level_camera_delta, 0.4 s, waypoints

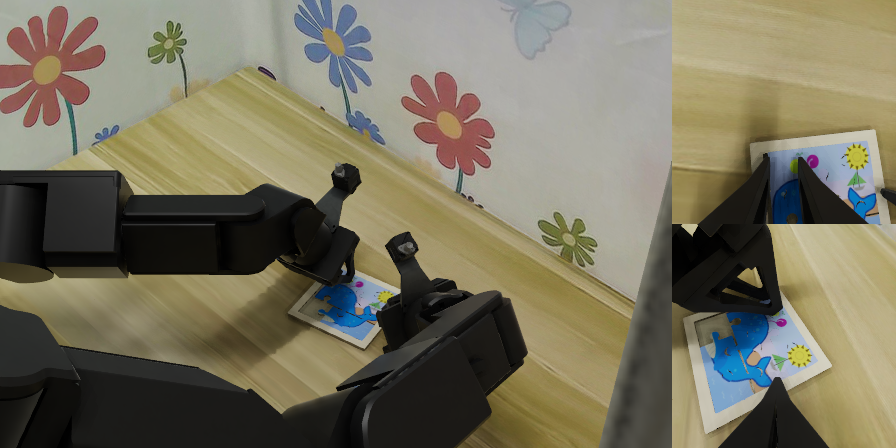R 63 970 928, -43 58 70, 85 0 52, 0. L 6 969 1001, 40 85 34, 79 -13 -61, 21. Camera 987, 0 66 75, 100 0 0

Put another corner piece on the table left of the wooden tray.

R494525484493500500500 L503497500500501499501
